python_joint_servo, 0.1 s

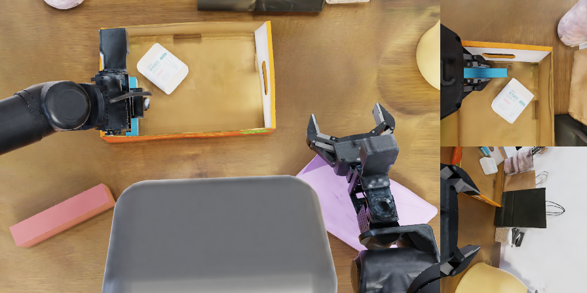R joints 40 -8 0 -118 -5 2 4, 357 -225 149, 95 14 -27, 15 -99 0, 107. L joints -50 43 -90 -91 117 21 54, 404 163 25, 26 0 -97, 2 -100 1, 26. Camera 85 -6 1082, 21 -1 -98, -2 -100 0
right.servo_j([0.691, -0.143, -0.002, -2.063, -0.092, 0.037, 0.072])
right.gripper.move(0.107)
left.servo_j([-0.868, 0.745, -1.566, -1.584, 2.049, 0.363, 0.937])
left.gripper.move(0.026)

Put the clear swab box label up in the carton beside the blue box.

left.servo_j([-0.870, 0.747, -1.565, -1.590, 2.052, 0.365, 0.941])
left.gripper.move(0.033)
